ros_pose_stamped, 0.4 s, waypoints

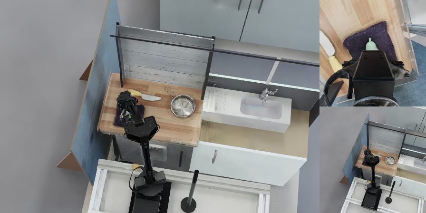R 277 132 34, -1 -2 -100, -92 40 0, 38. Camera -431 -105 1793, 39 6 -92, 16 -99 0
pose: {position: {x: 0.2769, y: 0.1321, z: 0.0335}, orientation: {x: 0.548, y: -0.836, z: 0.004, w: 0.009}}
gripper: {position: 0.0381}

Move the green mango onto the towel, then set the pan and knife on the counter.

pose: {position: {x: 0.2811, y: 0.1378, z: 0.0285}, orientation: {x: 0.551, y: -0.835, z: 0.004, w: 0.004}}
gripper: {position: 0.0000}
